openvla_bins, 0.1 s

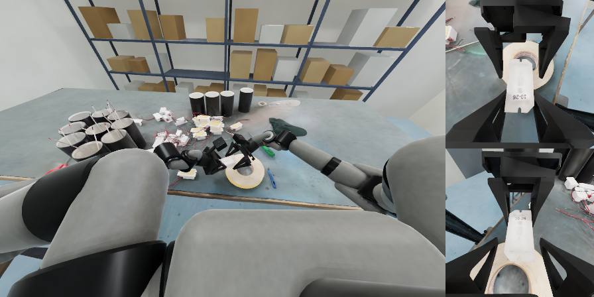R 39 57 566, -77 62 13, -42 -65 63, 75. L -3 68 553, 68 25 69, 41 65 -64, 42. Base. Camera 547, 1 -69 -72

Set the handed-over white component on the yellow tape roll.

128 128 128 128 128 128 100 128 128 128 128 128 128 0 128 128 128
